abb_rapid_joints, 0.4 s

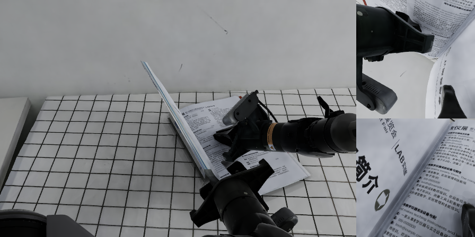R joints 15 124 -64 -65 -33 40, 445 -49 39, 49 66 -57, 79 -61 -3, 0. L joints -75 116 -74 67 65 28, 292 -31 123, 84 12 -54, -40 80 -44, 28. Camera 8 30 588, 67 2 -74, 0 -100 -3
T_ROB_R: MoveAbsJ [15.2,124.3,-64.3,-65.2,-33.0,39.8], vmax, fine, tool0;
T_ROB_R: g_MoveTo 0.0;
T_ROB_L: MoveAbsJ [-74.8,116.1,-74.1,67.5,65.1,28.2], vmax, fine, tool0;
T_ROB_L: g_MoveTo 28.4;

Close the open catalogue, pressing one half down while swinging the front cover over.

T_ROB_R: MoveAbsJ [7.8,117.7,-63.6,-64.7,-36.1,40.5], vmax, fine, tool0;
T_ROB_L: MoveAbsJ [-74.9,121.7,-84.6,62.7,64.5,45.2], vmax, fine, tool0;
T_ROB_L: g_MoveTo 36.0;
